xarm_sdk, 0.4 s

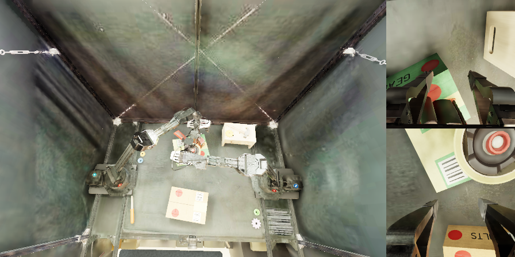R 99 64 165, 24 9 -97, -15 -98 -13, 53. L 310 -57 120, -12 -33 -94, -14 -93 34, 52. Camera -175 8 1137, 44 0 -90, 2 -100 1
right.set_servo_cartesian([99.3, 63.7, 164.6, -172.1, -12.8, -10.7])
right.set_gripper_position(828)
left.set_servo_cartesian([310.0, -56.6, 119.7, 160.0, 3.9, -9.7])
left.set_gripper_position(809)

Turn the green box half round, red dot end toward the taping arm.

right.set_servo_cartesian([86.4, 103.5, 124.1, -171.4, -12.9, -10.4])
right.set_gripper_position(837)
left.set_servo_cartesian([309.4, -50.2, 90.8, 160.7, 5.4, -10.9])
left.set_gripper_position(827)
